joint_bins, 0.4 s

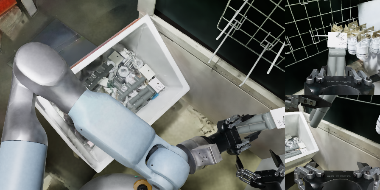R joints -110 77 71 136 18 -33 -39, 303 -316 576, 78 25 -57, 29 -96 -2, 104. L joints 151 81 -103 -122 -88 8 -59, 359 -275 711, 55 -75 -36, -83 -52 -20, 42. Camera 164 -2 1520, 26 5 -96, 18 -98 0

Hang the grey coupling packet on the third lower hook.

128 128 128 128 128 128 128 255 138 133 133 135 144 116 120 0
